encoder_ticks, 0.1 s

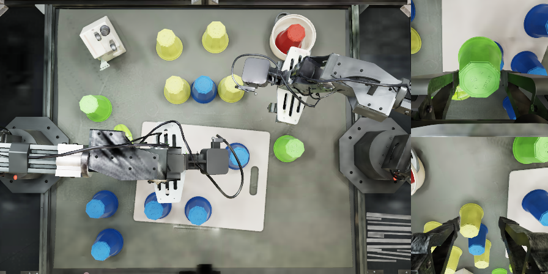R joints -25 -10 26 1 62 -14, 139 -160 154, 5 21 -98, -98 18 -1, 54. L joints -4 9 -1 1 84 -4, -12 77 178, 0 1 -100, -100 -5 0, 50. Camera 2 1 850, 5 -1 -100, 0 -100 1
1759,1937,2344,2056,2748,1888,54,2006,2148,2034,2065,3006,2005,50

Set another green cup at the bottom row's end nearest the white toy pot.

1757,1921,2372,2065,2748,1866,54,2032,2120,2077,2067,2987,2040,36
